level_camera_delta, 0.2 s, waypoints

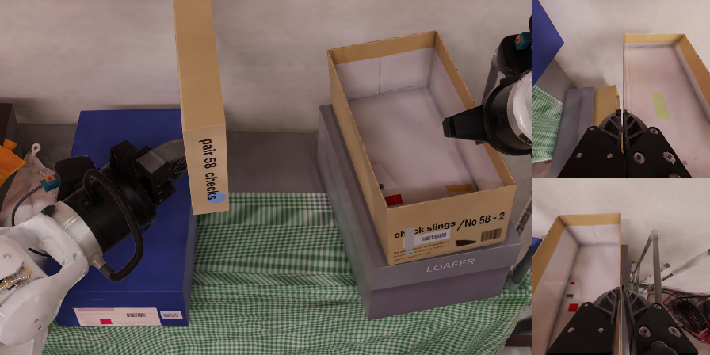R 252 716 567, -9 84 53, 98 0 18, 7. L -80 698 534, 70 1 72, 1 -100 0, 2. Camera 908, 0 82 58, 100 0 0

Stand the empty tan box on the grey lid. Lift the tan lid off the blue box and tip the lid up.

R499499500500500500515 L500501501500499500498
